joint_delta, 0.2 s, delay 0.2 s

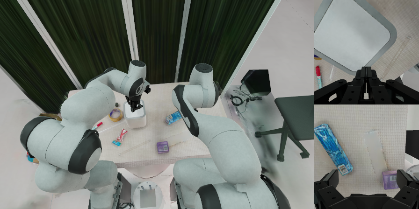R joints 1 -40 0 -153 0 112 44, 330 -246 299, -2 0 -100, -100 -2 2, 85. L joints 4 -9 -29 -134 1 112 -26, 385 81 236, -19 18 -97, -69 -72 0, 1. Camera -141 -44 1125, 53 -2 -85, -3 -100 0

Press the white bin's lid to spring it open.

L502534494476516552483499
